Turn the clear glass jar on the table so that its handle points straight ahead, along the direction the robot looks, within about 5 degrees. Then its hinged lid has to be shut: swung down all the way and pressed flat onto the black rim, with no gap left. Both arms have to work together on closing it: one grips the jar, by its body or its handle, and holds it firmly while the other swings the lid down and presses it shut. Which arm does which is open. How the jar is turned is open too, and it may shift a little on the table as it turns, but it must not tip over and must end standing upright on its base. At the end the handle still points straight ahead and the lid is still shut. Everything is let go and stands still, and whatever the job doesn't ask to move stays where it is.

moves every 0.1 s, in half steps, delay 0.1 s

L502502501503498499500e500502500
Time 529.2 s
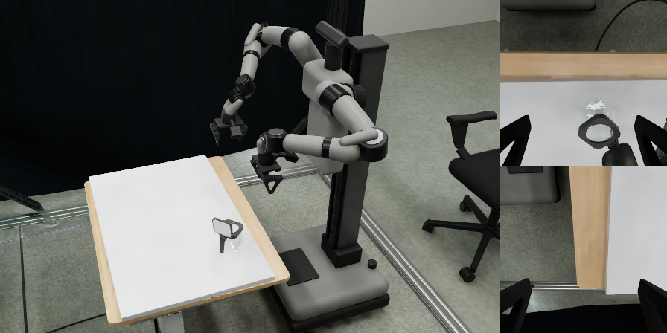C534 R478775689496600501405497468089e513688758 L513764604500600501534501406089e588699566

L504510508513490494500e502508501
L508520514526478486500e502514501
L509530516539466480500e504522499
L508534520549456477500e508528501
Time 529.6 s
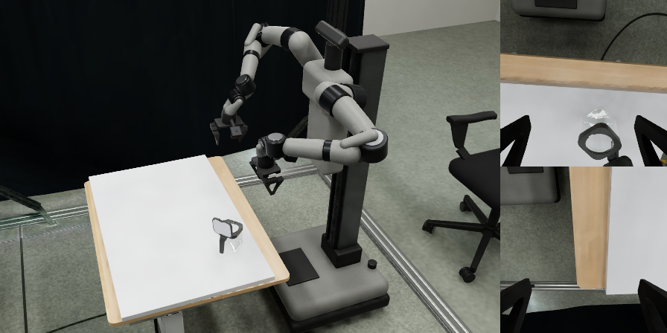C534 R478775689496600501405497468089e513688758 L514767606507598516546511412089e589701566

L501534515554446475500e510532502
L493534508557438472500e510536502
L485536494560432471500e511538504
L476538478561426473500e515540506
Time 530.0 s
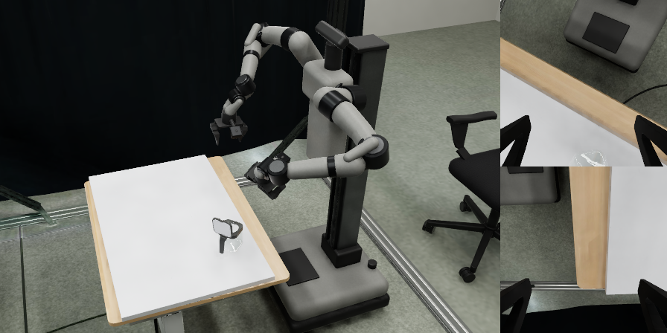C534 R478775689496600501405497468089e513688758 L513773607508582557579529446089e591707566

L470540459558420475500e517540506
L470544442552418474500e519540507
L476552425548420475500e518538509
L486558412542424477500e518534509
